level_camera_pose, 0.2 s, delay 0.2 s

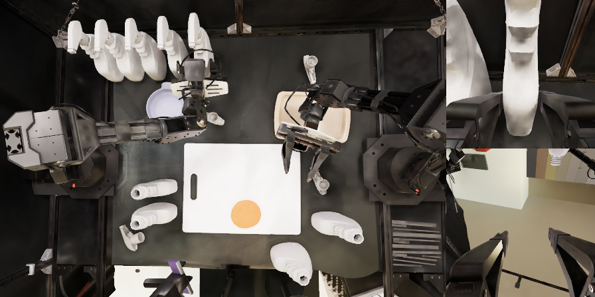R 131 645 -14, -32 -26 -91, 94 0 -33, 47. L -111 756 298, 0 40 92, 100 -2 0, 38. Camera 856, -7 100 7, 100 7 0
R533661246468474409594500467047 L472689324500540592600498500038

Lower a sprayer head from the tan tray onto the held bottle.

R533661246468474409594500467048 L472692325500540591600500500000
